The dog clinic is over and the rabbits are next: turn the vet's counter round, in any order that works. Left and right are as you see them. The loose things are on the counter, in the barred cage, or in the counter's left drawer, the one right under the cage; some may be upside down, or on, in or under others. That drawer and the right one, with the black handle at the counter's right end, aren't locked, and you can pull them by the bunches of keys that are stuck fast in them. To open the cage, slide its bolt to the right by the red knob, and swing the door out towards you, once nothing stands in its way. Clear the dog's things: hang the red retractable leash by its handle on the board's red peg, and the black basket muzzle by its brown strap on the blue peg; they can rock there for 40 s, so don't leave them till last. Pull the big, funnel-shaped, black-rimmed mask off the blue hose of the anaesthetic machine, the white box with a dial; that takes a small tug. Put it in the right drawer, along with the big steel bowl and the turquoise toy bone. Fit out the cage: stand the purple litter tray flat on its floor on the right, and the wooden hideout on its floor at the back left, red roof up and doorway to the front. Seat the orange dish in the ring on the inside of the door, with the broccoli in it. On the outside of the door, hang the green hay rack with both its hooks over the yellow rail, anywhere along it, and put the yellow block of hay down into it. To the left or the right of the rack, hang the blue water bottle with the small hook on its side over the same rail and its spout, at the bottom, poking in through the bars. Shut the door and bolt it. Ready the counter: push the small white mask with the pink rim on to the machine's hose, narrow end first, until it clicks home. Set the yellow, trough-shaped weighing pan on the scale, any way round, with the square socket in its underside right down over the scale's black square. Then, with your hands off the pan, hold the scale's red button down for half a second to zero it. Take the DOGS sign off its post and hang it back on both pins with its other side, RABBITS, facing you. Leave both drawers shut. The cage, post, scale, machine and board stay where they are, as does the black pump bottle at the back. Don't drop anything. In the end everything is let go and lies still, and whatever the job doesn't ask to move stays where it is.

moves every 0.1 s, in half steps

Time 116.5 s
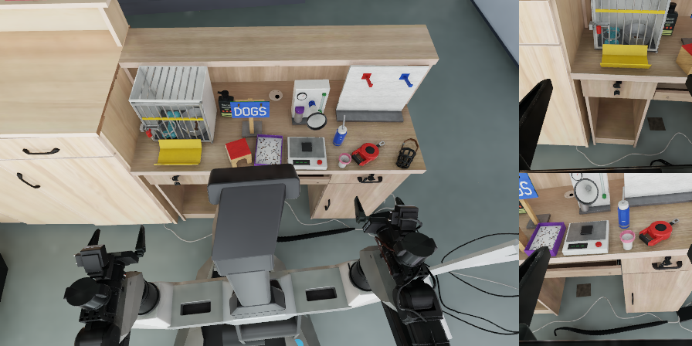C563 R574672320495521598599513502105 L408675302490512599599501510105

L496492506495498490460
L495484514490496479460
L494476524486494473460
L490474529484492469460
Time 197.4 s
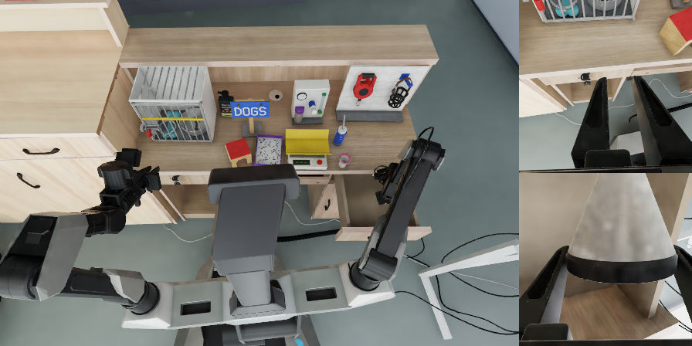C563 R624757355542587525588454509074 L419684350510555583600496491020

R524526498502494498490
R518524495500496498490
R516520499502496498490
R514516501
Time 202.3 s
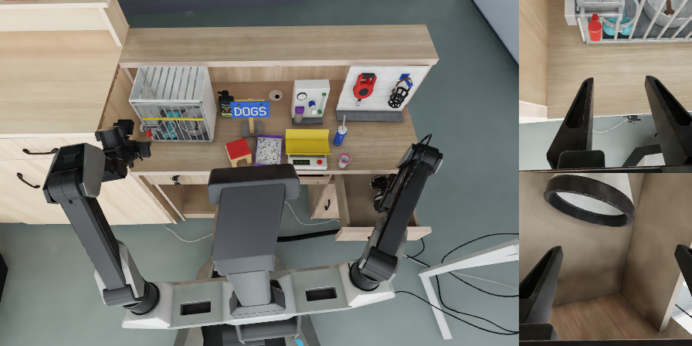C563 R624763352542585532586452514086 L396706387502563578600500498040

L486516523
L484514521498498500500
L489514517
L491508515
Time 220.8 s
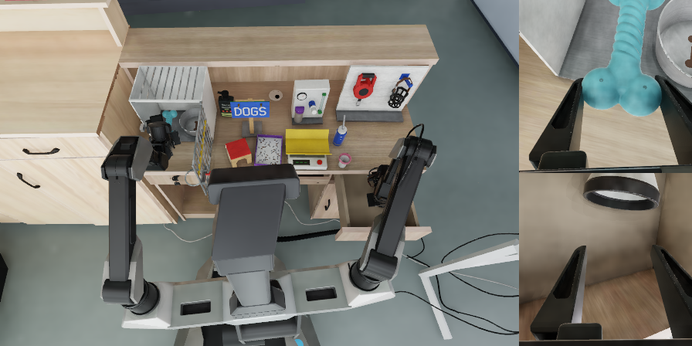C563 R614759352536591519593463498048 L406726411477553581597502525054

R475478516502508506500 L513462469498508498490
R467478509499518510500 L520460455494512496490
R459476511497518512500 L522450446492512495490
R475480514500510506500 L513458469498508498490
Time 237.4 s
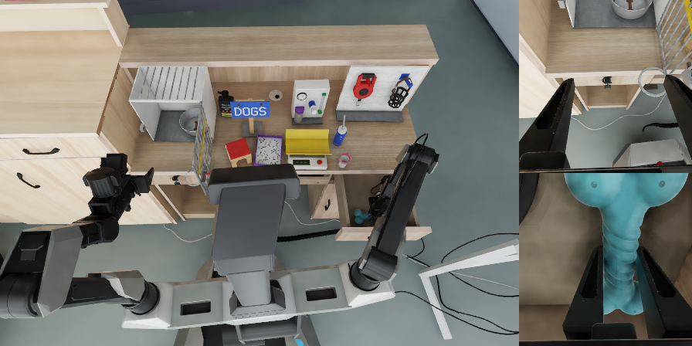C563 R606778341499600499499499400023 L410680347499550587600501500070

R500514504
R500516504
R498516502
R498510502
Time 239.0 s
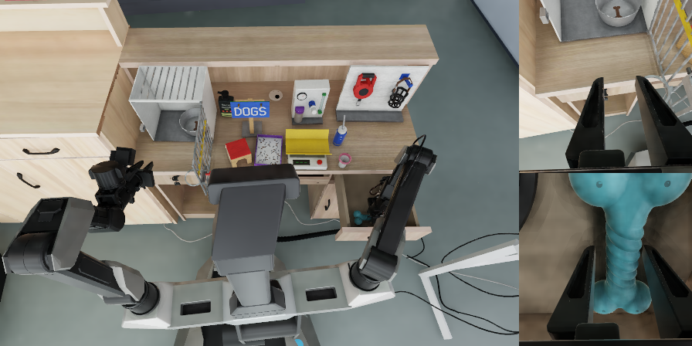C563 R606780342499600500499500400035 L413685355508547588599504489024

R502448502 L513554557500522506500
R502462502 L505534539500514504500
R504460502 L505532539500512504500
R502452498 L510534551504518504500
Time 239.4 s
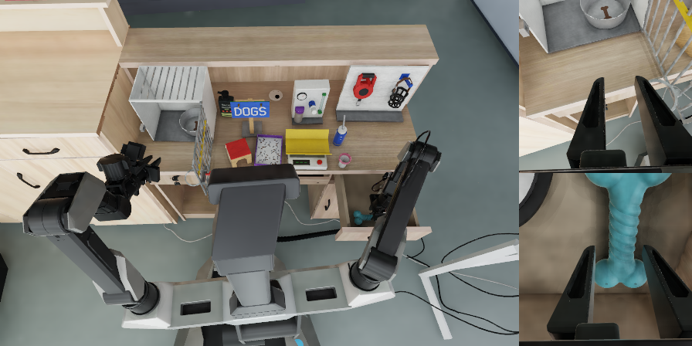C563 R606772342498600500499500400035 L416694365519547586596507474023

R502444498 L513548561502522504500
R506458502 L505534539500512504500
R504478500 L505530541502512504500
R502492496 L510532551504520504500
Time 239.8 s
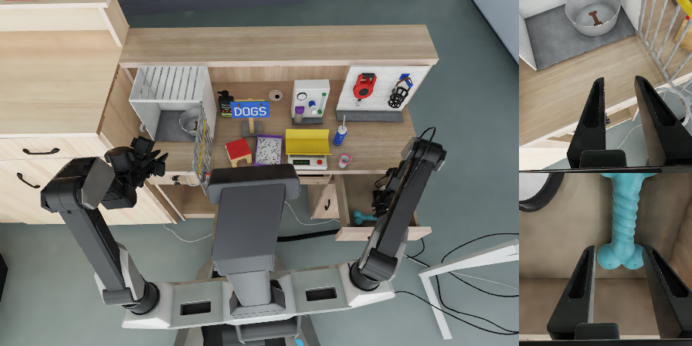C563 R606766343499600501499501400035 L418700374528547584592510463023

R500496494 L511548561502522506500
R500498494 L505534539502512504500
R500498494 L507530539502514502500
R500498496 L510536549504520504500
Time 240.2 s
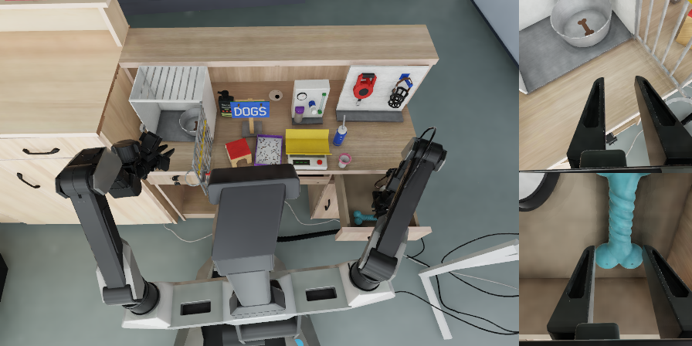C563 R606766342499600500499500400035 L421707383538546580586514452023

L509546561504522506500
L507536539500512504500
L507530541500512504500
L512534551502520504500
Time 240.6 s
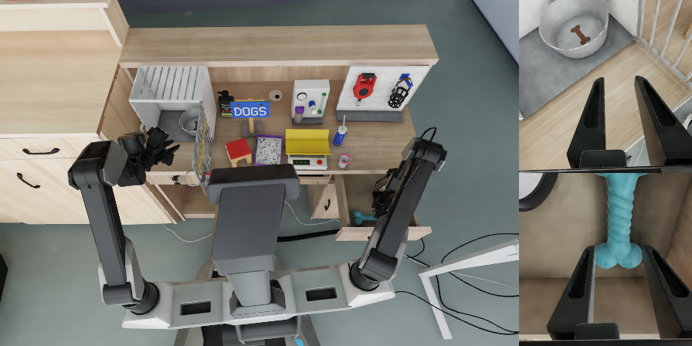C563 R606766342499600500499500400035 L423714392545547576579517442023

L513544561504522504500
L507534539502514504500
L507530537502514504500
L509528543502516504500
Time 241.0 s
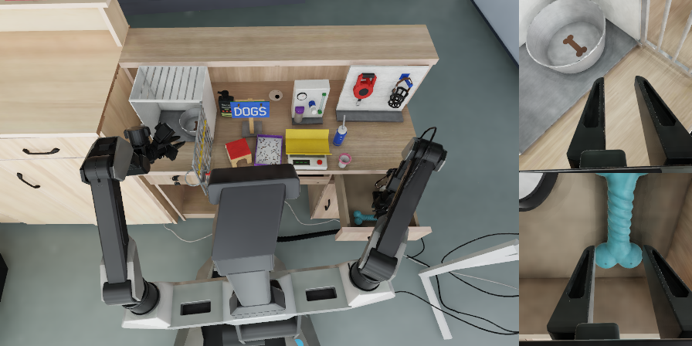C563 R606766342499600500499500400035 L425721400553548570571520433023

L508530547502514502500
L507530535502514502500
L506522529502512502500
L504516524502508502500
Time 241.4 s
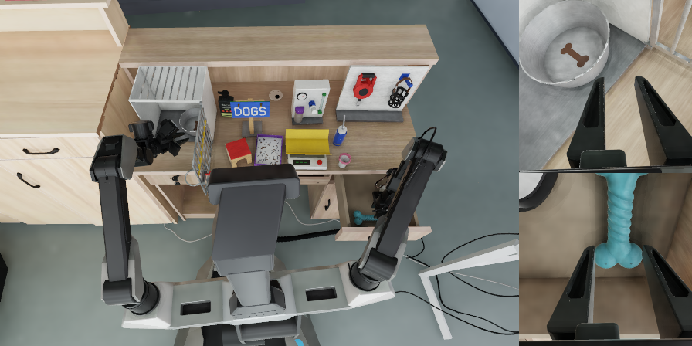C563 R606766342499600500499500400035 L426726407558548566565522427023

L504512520502506502500
L505512514500506502500
L503510512500506502500
L503510512502506502500
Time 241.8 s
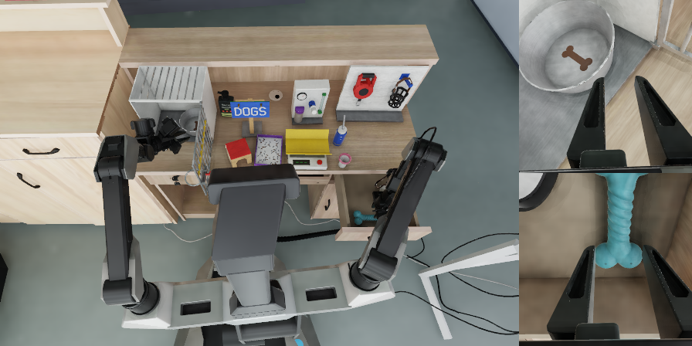C563 R606766342499600500499500400035 L427728410559549564562523425023

L503510514
L503510512500504500500
L502506506
hold
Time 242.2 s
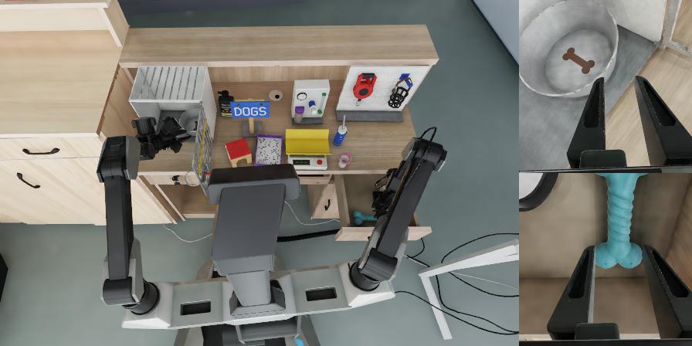C563 R606766342499600500499500400035 L427730412560549563561524424023

hold
hold
L517512513
L530522526
L540532531
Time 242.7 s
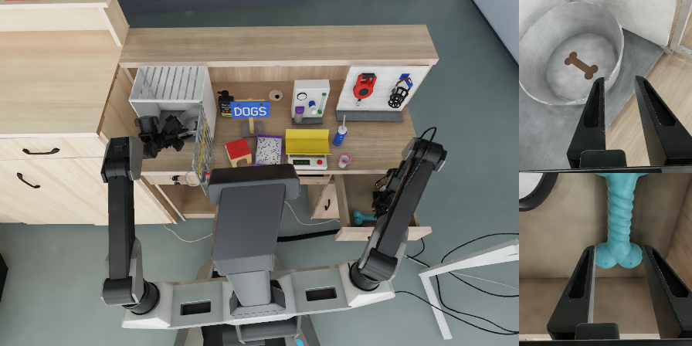C563 R606766342499600500499500400035 L429732415560548563560524424023

L545534534
L541530533
L538526531
L522516520
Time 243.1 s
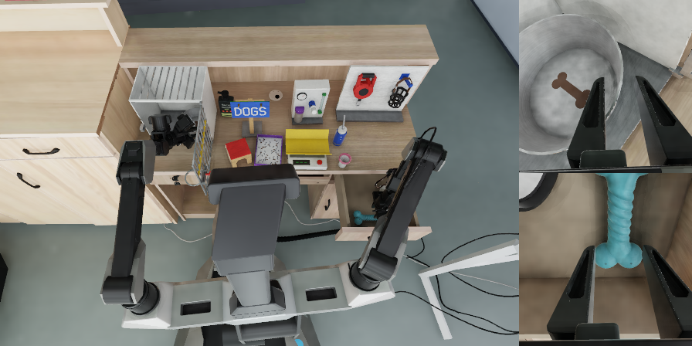C563 R606766342499600500499500400035 L437737421561548563560524424023

L517512515
L515512515
L511510511500500502477
L508506503500500502477
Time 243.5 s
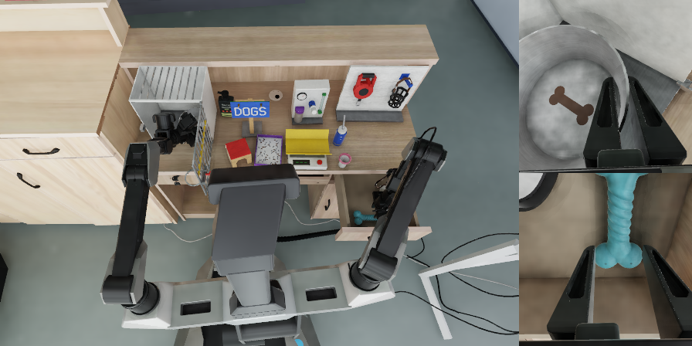C563 R606766342499600500499500400035 L439738424560548564560525424007

L502504498500500500491
L502506496
L502506496
L502506496
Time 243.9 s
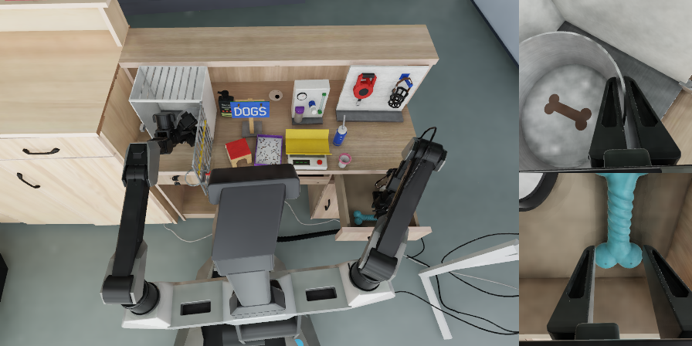C563 R606766342499600500499500400035 L439738424560548564560525424005

L502480496
L502456496
L502464498
L502470506
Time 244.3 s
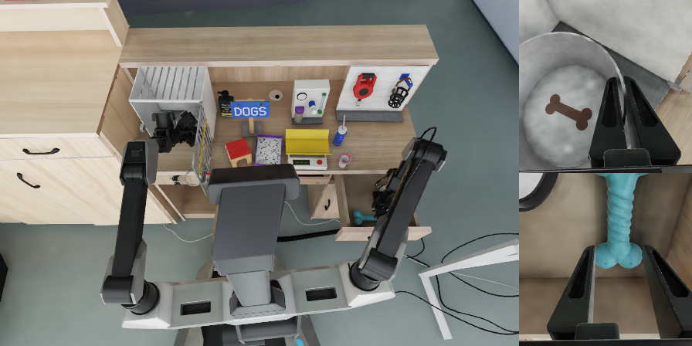C563 R606766342499600500499500400035 L439736422560550562560523423005

L501480508
L500486506
L500486506
L500488506
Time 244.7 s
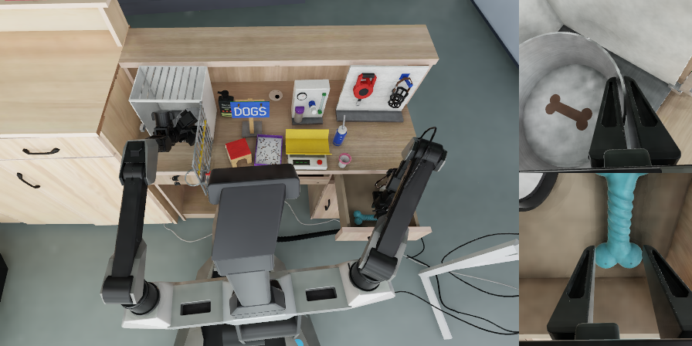C563 R606766342499600500499500400035 L439735423561549562560523423005

L500492504
hold
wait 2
R486488501504488500491 L495498486500496496496
R470476504508478501491 L490496471501492492496
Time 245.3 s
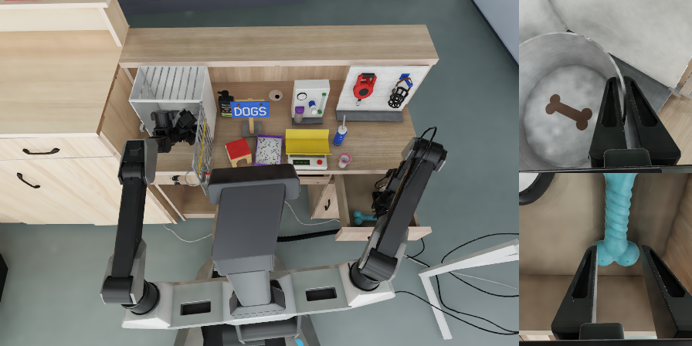C563 R605765341498600501503501400030 L439733422560547564562524425005

R455462506512470501495 L486494449499490490496
R449456510514464501500 L485492433497490488496
R451456510514468501500 L486482427497490490496
R455460510514472501500 L484474428499492492496
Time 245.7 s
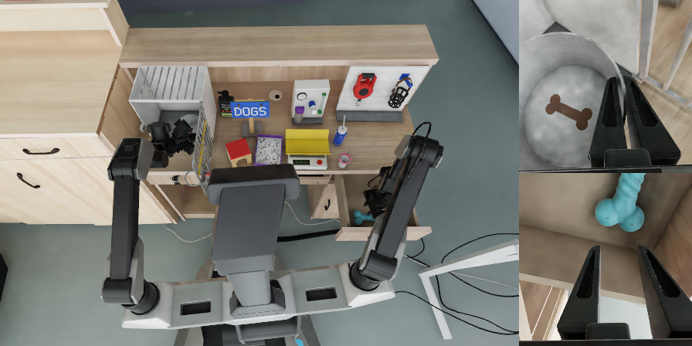C563 R596758342496600508525509404027 L438730410560542568568518429005

R463468509512476501500 L485474441499494492496
R467470509510476499500 L490462451
R467470509510476499500 L492450453
R463468509510476501500 L494436455502500500496
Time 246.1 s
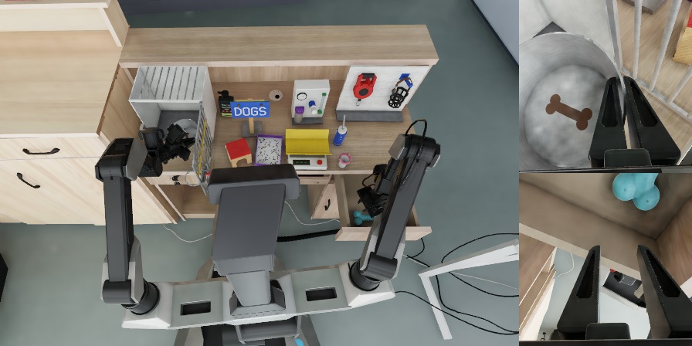C563 R590752343495599513540514410027 L437721400560541569569516430005

R473478506508484501500 L494454473
R475478506508484501500 L496458476
R469476506510480501500 L496450470500502502496
R465470507510476501500 L497434466502504504496
